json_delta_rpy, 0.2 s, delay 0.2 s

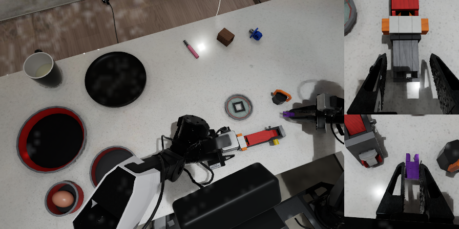R 244 -380 39, 47 67 -57, 82 -58 0, 16. L 239 -154 29, -13 -81 -57, -99 17 -1, 48. Camera 186 51 718, 29 -13 -95, -41 -91 0

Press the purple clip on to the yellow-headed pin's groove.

{"right": {"grip": 0.00}, "left": {"position": {"x": 0.0, "y": -0.9, "z": -0.8}, "grip": 0.47}}
